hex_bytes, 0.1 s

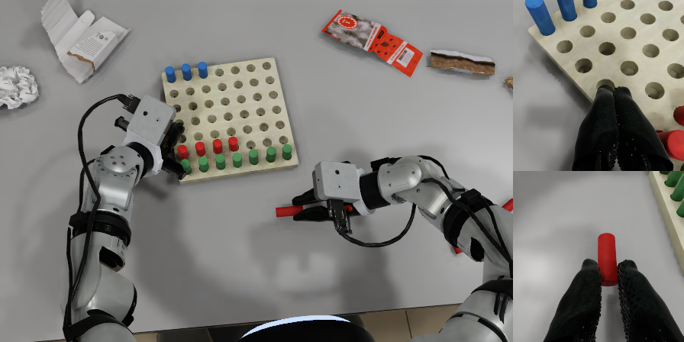R 62 919 272, -84 53 -7, -8 2 100, 12. L -123 939 405, 41 60 69, 86 1 -51, 0. Camera 963, 0 94 34, 100 0 0

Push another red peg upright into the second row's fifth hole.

7FF8017FA800800800FFF800800800800800800FFF
